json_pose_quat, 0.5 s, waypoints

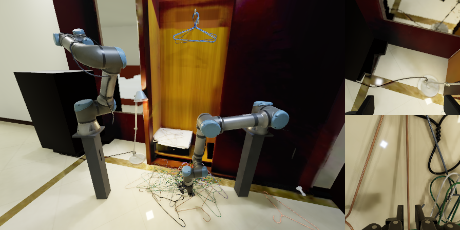R -87 -137 92, 13 -13 -98, 90 43 6, 18. L 380 710 1082, 49 0 -87, 1 -100 0, 88. Camera -946 46 1149, 93 -3 -35, -3 -100 1
{"right": {"position": [-0.087, -0.137, 0.092], "rotation": [0.092, 0.536, 0.839, -0.021], "gripper": 0.018}, "left": {"position": [0.380, 0.710, 1.082], "rotation": [0.000, -0.968, -0.004, -0.252], "gripper": 0.088}}

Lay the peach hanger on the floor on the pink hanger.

{"right": {"position": [-0.079, -0.146, 0.035], "gripper": 0.017}}
